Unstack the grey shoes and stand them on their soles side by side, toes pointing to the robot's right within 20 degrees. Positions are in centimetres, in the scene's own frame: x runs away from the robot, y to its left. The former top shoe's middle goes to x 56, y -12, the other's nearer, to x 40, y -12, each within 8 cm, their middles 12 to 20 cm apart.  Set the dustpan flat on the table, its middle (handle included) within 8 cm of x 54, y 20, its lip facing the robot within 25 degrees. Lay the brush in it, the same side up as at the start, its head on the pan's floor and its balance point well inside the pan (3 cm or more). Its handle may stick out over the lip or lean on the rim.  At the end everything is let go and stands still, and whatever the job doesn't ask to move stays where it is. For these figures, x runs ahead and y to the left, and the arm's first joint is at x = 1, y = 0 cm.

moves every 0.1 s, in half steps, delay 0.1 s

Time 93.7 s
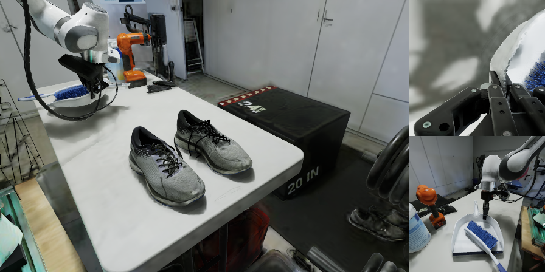C532 R384593480464592516413461530007e388472369

R559502476494464500492
R570504475494462500492
R577504472494456500492
R562504477494464500492
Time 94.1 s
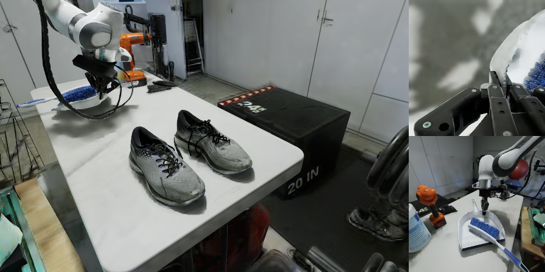C532 R394593476463592508408462512007e392474370

R572504474494462500492
R577504470494456500492
R563504474494464500492
R571502472494462500492
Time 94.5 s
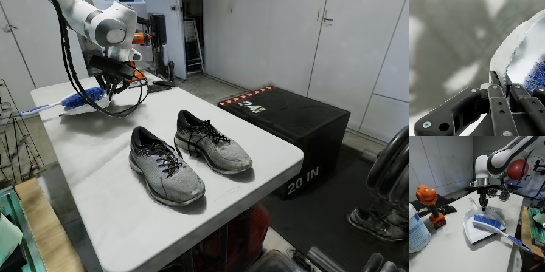C532 R404593473462592501408462495007e397476371

R579504470494458500492
R565504472494464500492
R575504471494462500492
R580504467494458500492
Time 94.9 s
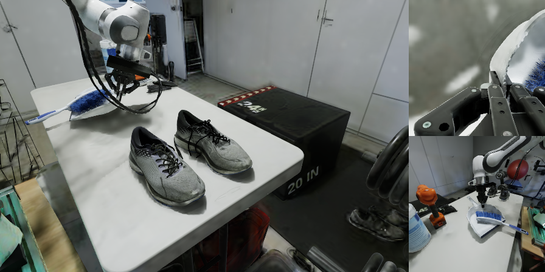C532 R413593471462593495410462480007e401479372

R567502471492464500492
R574502469492462500492
R582502469491458499492
R568504471493464498492
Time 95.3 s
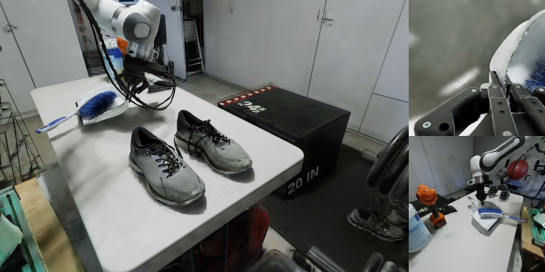C532 R424593467465593487416462460007e406482374

R575504471493464498492
R576504468492464500492
R574502467491466499492
R565514472491474499492
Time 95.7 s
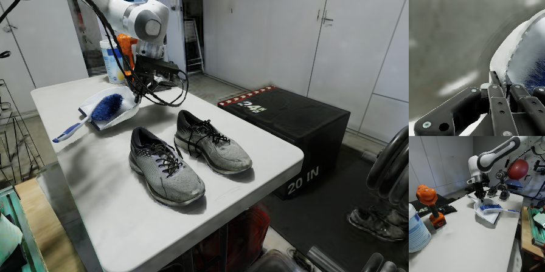C532 R434593464468593481425463446007e410486375

R549524477491482499492
R537528478491488499492
R529528479491490499492
R527524479491492499492
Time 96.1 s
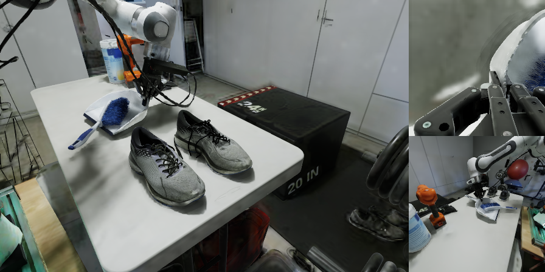C532 R440597463469593479429463441007e412489376

R525518480493494498492
R523516480493494498492
R523516480493494496492
R523516480493496496492
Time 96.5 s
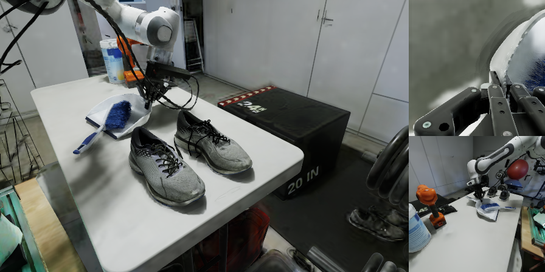C532 R442599462469592478430462439007e414490377

R521514481493496496492
R518510484493496496492
R516506485493496496492
R516506485493496496492
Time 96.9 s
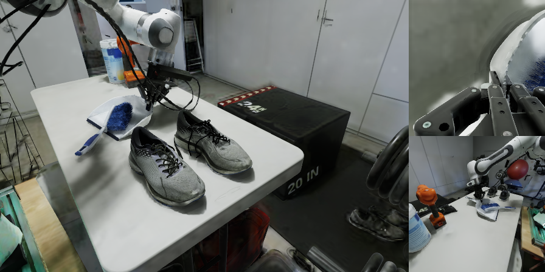C532 R443600462469592478431462439007e414491377

R514506483493496496492
R514506483493498496492
R510504486493498498492
R507502489
R504502493
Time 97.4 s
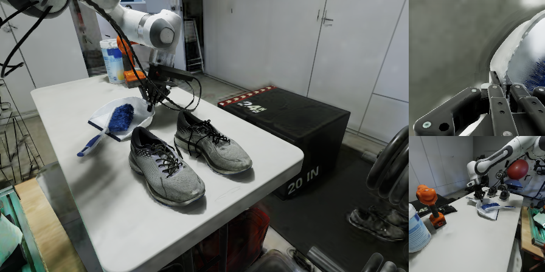C532 R444601460470592475431461439007e415492378

R501500498
hold
hold
R498500501499500498534
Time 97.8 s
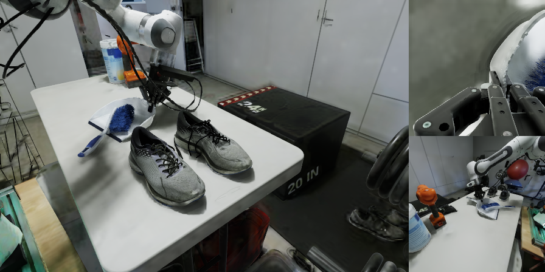C532 R445601460470592475431461439007e415492378

R496500501499500498534
R496500501499502498533
R496500501500502500525
R498500501500502500516
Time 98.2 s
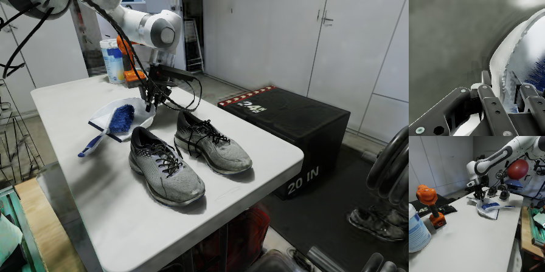C532 R444601460471592474431461439034e415492378

R500500500500502500507
hold
hold
hold
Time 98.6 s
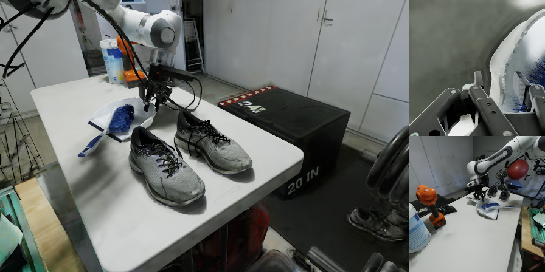C532 R445601460471592474431461439041e415492378

hold
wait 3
R504478507
R512456511
R520422519
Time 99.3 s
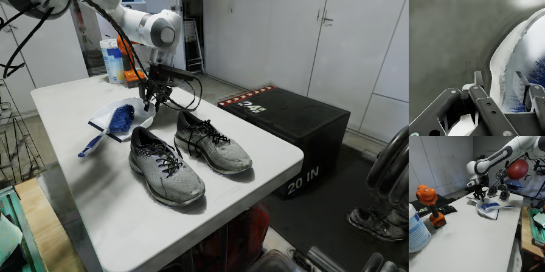C532 R445599460471592474431461439041e415492378

R528396525
R507382496
R486380467
R469408447
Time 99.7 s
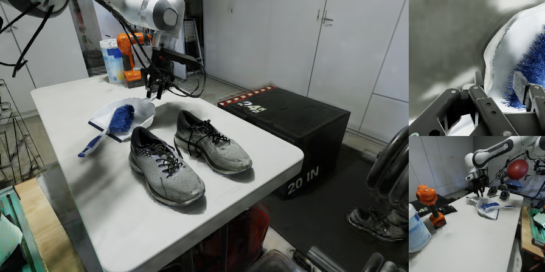C532 R448584462471592474430461440041e413490377

R465436440
R467464439
R470484444
R473492452503496503500
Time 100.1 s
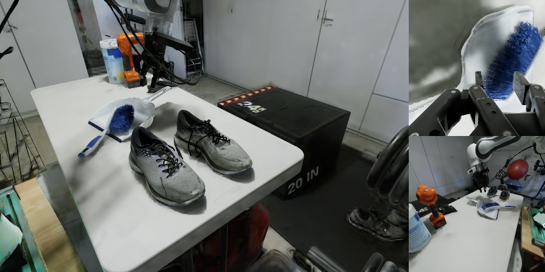C532 R444575456472592474429461441041e408483373

R478496461503496503500
R479496467505496503500
R483494472505496503500
R484494476507496502500
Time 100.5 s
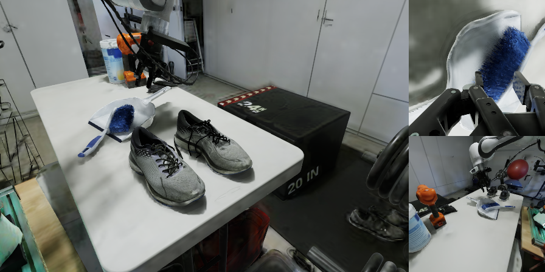C532 R442573452471592472429460442041e405480370

R485494477507496502500
R486498481507496502500
R490502486507496502500
R493504492507496502500
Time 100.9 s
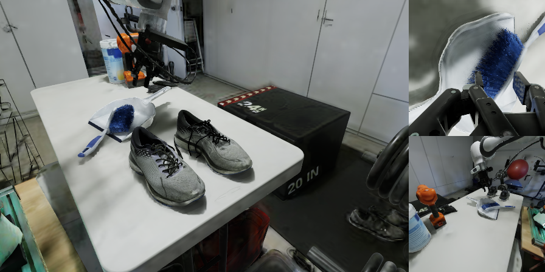C532 R441572450471592472429460442041e404478369

R494506494507496504500
R494506495509496503500
R496506495509496503500
R496504495507498502500
